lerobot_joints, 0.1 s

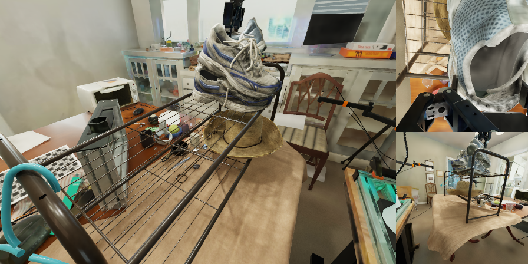R joints -3 12 -11 -77 6 94 -17, 630 -122 508, 8 4 -100, -5 100 4, 69. Camera 379 518 532, 45 -73 -52, -85 -52 -2
{"j1.pos": -2.8, "j2.pos": 12.0, "j3.pos": -11.2, "j4.pos": -76.7, "j5.pos": 5.9, "j6.pos": 94.1, "j7.pos": -17.2, "grip.pos": 78}

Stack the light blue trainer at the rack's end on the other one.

{"j1.pos": -2.8, "j2.pos": 11.5, "j3.pos": -11.2, "j4.pos": -77.3, "j5.pos": 5.9, "j6.pos": 94.3, "j7.pos": -17.4, "grip.pos": 33}
